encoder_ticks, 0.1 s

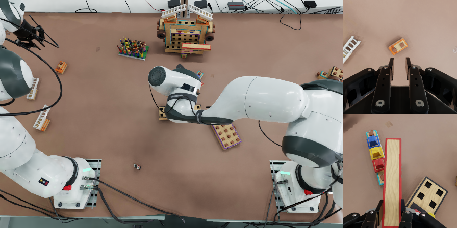R joints 72 36 -12 -93 -15 119 121, 368 14 110, 23 -29 -93, -77 -63 1, 31. L joints -28 19 50 -114 -21 129 -8, 583 708 210, 8 1 -100, 64 -77 5, 23. Camera -49 58 1044, 33 1 -95, 1 -100 -1
2869,2462,1909,990,1878,3407,3422,31,1726,2266,2617,747,1812,3518,1954,23

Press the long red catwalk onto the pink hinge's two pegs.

2885,2464,1903,962,1861,3418,3439,0,1726,2266,2617,747,1812,3518,1954,23
